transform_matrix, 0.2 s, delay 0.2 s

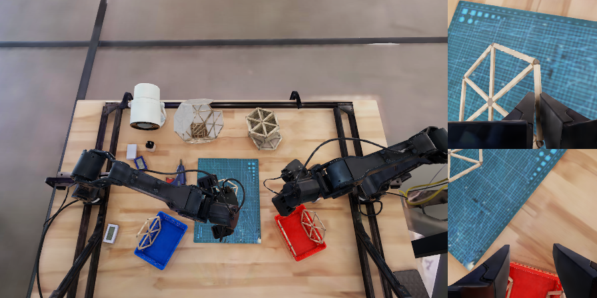R -32 -176 158, 21 37 -91, 62 -77 -17, 34. L -48 15 84, 33 -40 -86, -93 -30 -22, 4. Camera -305 15 1054, 42 0 -91, -1 -100 0
right matrix: 0.759 0.618 0.206 -0.032 0.526 -0.768 0.365 -0.176 0.384 -0.169 -0.908 0.158; gripper: 0.034
left matrix: 0.167 -0.930 0.326 -0.048 -0.869 -0.295 -0.397 0.015 0.466 -0.217 -0.858 0.084; gripper: 0.004

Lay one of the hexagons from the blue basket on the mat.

right matrix: 0.810 0.539 0.229 -0.078 0.441 -0.819 0.368 -0.178 0.386 -0.198 -0.901 0.157; gripper: 0.035
left matrix: 0.107 -0.946 0.306 -0.036 -0.884 -0.232 -0.407 -0.001 0.456 -0.227 -0.861 0.061; gripper: 0.000
